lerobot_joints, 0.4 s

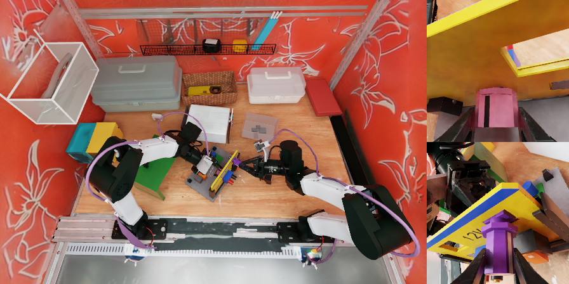R joints 21 73 19 23 -51 21, 221 -78 103, 22 92 -33, 61 -39 -69, 21. L joints -32 100 53 -24 53 94, 211 17 67, -26 -78 -56, -77 52 -37, 33. Camera -117 12 845, 51 3 -86, 2 -100 -2
{"right_j1.pos": 20.8, "right_j2.pos": 73.2, "right_j3.pos": 18.9, "right_j4.pos": 22.8, "right_j5.pos": -51.2, "right_j6.pos": 21.4, "right_grip.pos": 23, "left_j1.pos": -32.0, "left_j2.pos": 99.9, "left_j3.pos": 52.6, "left_j4.pos": -24.4, "left_j5.pos": 53.4, "left_j6.pos": 94.4, "left_grip.pos": 36}

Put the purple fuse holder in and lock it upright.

{"right_j1.pos": 21.7, "right_j2.pos": 76.7, "right_j3.pos": 23.2, "right_j4.pos": 22.4, "right_j5.pos": -51.0, "right_j6.pos": 21.7, "right_grip.pos": 0, "left_j1.pos": -32.0, "left_j2.pos": 99.9, "left_j3.pos": 52.6, "left_j4.pos": -24.4, "left_j5.pos": 53.4, "left_j6.pos": 94.4, "left_grip.pos": 0}
